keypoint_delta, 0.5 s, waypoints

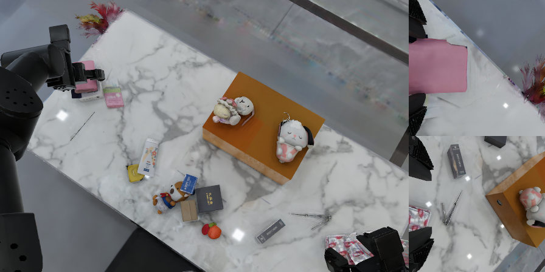R 336 921 3, -19 87 46, 93 1 36, 68. L -384 1072 502, -5 95 31, 99 0 16, 75. Camera 1122, 0 96 28, 100 0 0

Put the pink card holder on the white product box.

R500500500496499499504500502 L500511497505500503492499500
